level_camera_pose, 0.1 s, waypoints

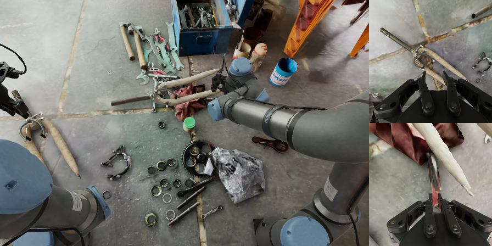R 248 877 585, 6 99 12, 40 -14 90, 20. L -586 700 401, 0 100 -1, 97 -1 -23, 48. Camera 880, 3 88 47, 100 -4 0
R562719396506599512540486590020 L354675350500600499597499477048

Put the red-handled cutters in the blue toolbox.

R562715396506599513540485591000 L353675350500600499597500477048
